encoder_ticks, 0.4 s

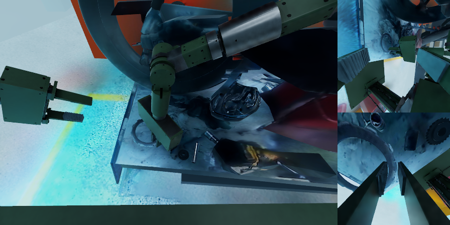R joints 21 105 -25 -85 115 58 142, 405 35 59, 1 10 -100, -79 -61 -7, 19. L joints -30 16 18 -142 -115 36 -67, 415 229 217, 22 -79 -57, -2 -59 81, 86. Torso joints 427. Base. Head 0 52. Camera 141 -2 556, 61 -1 -79, -1 -100 0
2287,3244,1763,1087,3358,2710,3658,19,1703,2235,2252,434,745,2461,1284,86,427,0,0,2048,2048,2639

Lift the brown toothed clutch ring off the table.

2335,3053,1763,851,3292,2484,3605,0,1703,2235,2252,434,745,2461,1284,86,427,0,0,2048,2048,2638
